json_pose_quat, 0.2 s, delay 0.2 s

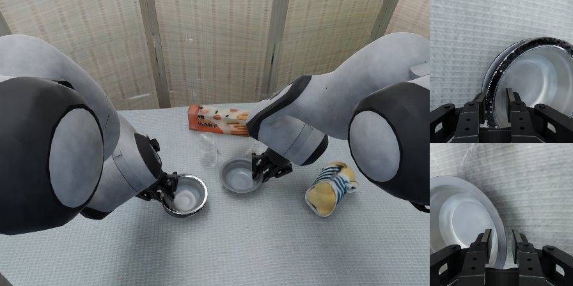R 542 -89 39, 2 36 -93, -6 -93 -36, 23. L 461 191 63, 5 -26 -96, 19 -95 27, 18. Camera 7 49 794, 67 0 -75, -1 -100 -1
{"right": {"position": [0.542, -0.089, 0.039], "rotation": [0.183, -0.982, 0.034, -0.005], "gripper": 0.023}, "left": {"position": [0.461, 0.191, 0.063], "rotation": [0.134, 0.986, 0.096, 0.014], "gripper": 0.018}}

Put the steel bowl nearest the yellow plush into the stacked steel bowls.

{"right": {"rotation": [0.184, -0.982, 0.034, -0.006], "gripper": 0.000}, "left": {"rotation": [0.134, 0.986, 0.095, 0.013], "gripper": 0.040}}
